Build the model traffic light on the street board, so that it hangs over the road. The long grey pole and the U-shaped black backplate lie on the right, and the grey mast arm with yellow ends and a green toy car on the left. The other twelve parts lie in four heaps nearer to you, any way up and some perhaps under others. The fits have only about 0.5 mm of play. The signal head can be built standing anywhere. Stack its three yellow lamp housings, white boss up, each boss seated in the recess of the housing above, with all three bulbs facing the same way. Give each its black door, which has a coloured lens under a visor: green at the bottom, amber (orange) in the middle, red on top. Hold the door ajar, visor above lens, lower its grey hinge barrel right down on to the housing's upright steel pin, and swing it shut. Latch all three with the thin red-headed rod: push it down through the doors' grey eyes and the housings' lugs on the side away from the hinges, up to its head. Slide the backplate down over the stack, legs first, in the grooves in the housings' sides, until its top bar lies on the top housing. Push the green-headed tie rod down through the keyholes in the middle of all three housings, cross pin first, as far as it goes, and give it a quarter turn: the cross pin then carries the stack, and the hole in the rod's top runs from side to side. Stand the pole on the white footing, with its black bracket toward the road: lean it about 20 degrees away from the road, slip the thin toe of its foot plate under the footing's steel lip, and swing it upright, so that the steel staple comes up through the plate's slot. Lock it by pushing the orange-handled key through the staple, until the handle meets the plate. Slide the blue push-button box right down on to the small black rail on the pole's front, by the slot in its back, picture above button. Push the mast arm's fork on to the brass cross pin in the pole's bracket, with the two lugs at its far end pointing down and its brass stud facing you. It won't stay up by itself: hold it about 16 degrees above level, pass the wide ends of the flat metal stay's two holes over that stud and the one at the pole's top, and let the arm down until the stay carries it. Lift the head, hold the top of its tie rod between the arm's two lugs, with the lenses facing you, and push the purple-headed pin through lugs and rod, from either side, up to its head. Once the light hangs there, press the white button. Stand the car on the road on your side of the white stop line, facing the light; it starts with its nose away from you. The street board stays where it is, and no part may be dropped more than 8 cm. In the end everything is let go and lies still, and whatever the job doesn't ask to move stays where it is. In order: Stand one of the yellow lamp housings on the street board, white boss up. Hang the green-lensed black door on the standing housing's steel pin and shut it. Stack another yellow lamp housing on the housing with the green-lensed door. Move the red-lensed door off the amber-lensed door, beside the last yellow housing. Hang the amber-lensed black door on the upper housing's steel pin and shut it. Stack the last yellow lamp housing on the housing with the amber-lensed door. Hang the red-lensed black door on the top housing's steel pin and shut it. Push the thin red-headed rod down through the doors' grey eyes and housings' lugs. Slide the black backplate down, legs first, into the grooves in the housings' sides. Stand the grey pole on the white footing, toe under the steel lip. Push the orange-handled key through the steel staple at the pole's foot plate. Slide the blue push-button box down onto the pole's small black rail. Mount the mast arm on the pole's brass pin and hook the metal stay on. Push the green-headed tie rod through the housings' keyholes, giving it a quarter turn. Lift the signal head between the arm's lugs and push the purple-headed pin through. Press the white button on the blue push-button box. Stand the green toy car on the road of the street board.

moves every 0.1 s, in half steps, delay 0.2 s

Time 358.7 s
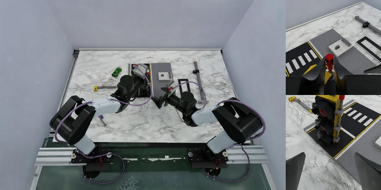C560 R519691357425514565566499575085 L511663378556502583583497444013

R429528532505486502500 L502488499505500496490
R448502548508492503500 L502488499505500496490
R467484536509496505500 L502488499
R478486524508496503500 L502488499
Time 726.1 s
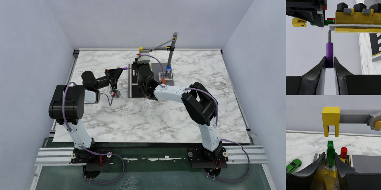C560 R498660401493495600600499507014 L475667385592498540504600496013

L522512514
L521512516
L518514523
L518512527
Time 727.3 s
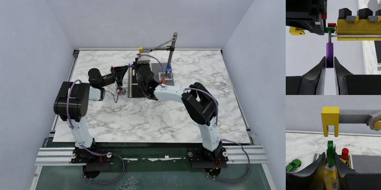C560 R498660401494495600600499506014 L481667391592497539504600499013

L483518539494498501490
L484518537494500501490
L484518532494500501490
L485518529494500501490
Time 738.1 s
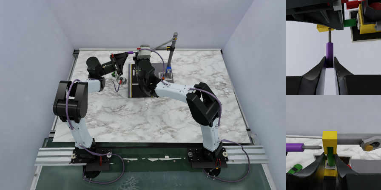C560 R499652401494494600600500506014 L483649398592491537502598520013

R500504500
R500504500 L503500501
R501504502 L504500500
R500504500 L507500501
R500504500 L507498501
R500504500 L510498502
R500504500 L512498501
R500504500 L512496501
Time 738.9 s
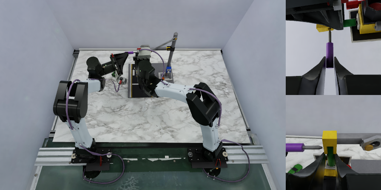C560 R499652401494494600600500506014 L484649398592491537502598519013

R500504500 L512496503
R502504499 L508496503
R502504499 L508496503
R500504500 L505496502
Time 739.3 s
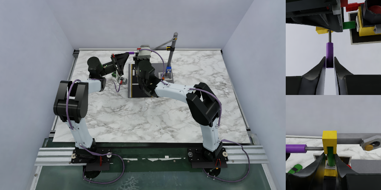C560 R499652401494494600600500506014 L485649397592491537502598519013

L505496502
L505496502
L505496502
L505496502
L504496503
L503496501
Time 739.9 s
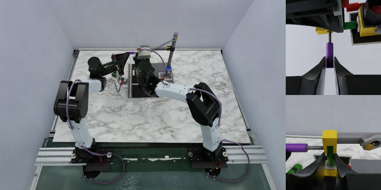C560 R499652401494494600600500506014 L485649398592491538502598520013

hold
hold
hold
hold
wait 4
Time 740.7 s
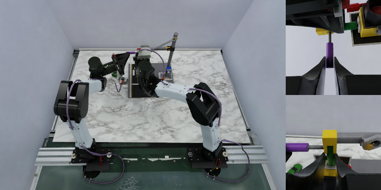C560 R499653401494494600600499506014 L486649398592491538502598520013

hold
L501498502
L503498501
L507498501
L507500501
L510500502
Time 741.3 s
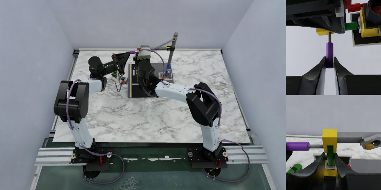C560 R499653401495494600600499505014 L486649398592491537502598520013

L510500502
L510500502
L509500500
L509500500
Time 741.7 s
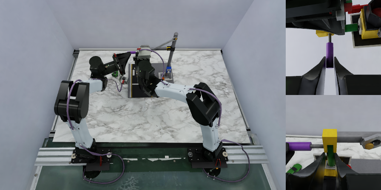C560 R499653401495494600600499505014 L487649398592491538502598519013

L508500498
L506500499
L506500499
L506500499
L506500499
L506500499
L506500499
L504500500
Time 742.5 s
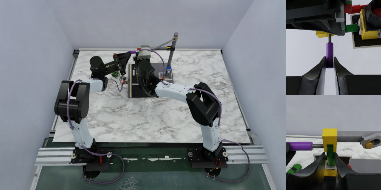C560 R499653401495494600600499505014 L487649398592491538502598520013

hold
L494500501
L494500501
L494500501
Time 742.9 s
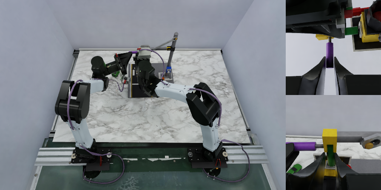C560 R499653401495494600600499505014 L489649398592491538502598519013

L496500502
L500500500
L506500499
L509500500
L512500501
L516500501
L519500502
L521500501
L521500501
L519500502
L514500502
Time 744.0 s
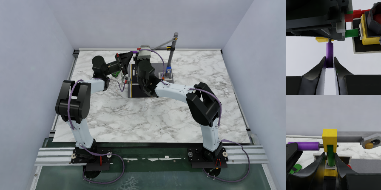C560 R499653401495494600600499505014 L490649398592491538502598519013

L512500501
L509500500
L507500501
L507500501
